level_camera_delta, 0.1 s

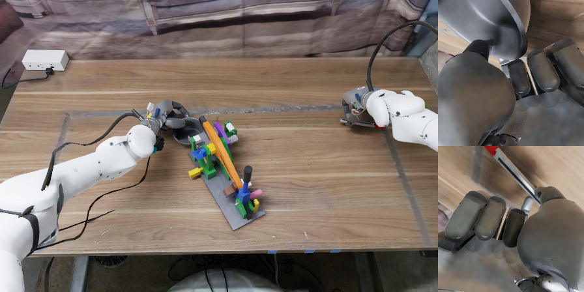R 406 843 680, 17 98 -2, -21 2 -98, 7, tips -36 -153 231, -37 -171 232, -14 -141 137, 7 -140 130, 21 -146 122. L -87 843 684, 66 74 14, -45 23 86, 1, tips -51 165 213, -54 174 214, -25 149 131, -6 151 126, 10 156 118. Camera 877, 0 82 57, 100 0 0

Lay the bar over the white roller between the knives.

R498498500500500500493t500500500i500500500m500500500r500500500l500500500 L500500500500500500499i500501500
